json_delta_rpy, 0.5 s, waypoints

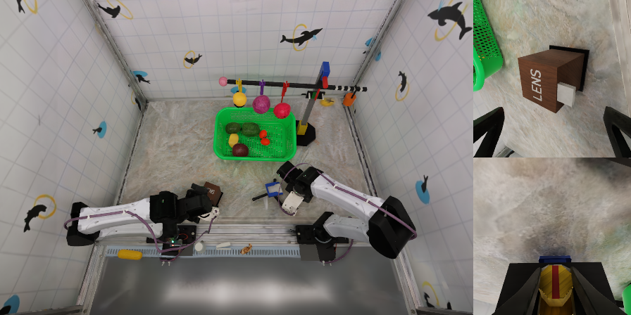R 163 -228 58, 27 -18 -95, 56 83 0, 23. L 108 168 123, 53 -22 -82, -76 31 -57, 88. Camera -177 1 945, 50 4 -87, 1 -100 -4

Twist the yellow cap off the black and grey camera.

{"right": {"position": {"x": 2.9, "y": -0.5, "z": 24.9}, "rotation": {"roll": -0.5, "pitch": -1.1, "yaw": -0.1}, "grip": 0.00}, "left": {"position": {"x": 0.2, "y": 0.0, "z": 0.2}, "rotation": {"roll": 0.0, "pitch": -0.1, "yaw": 0.0}}}
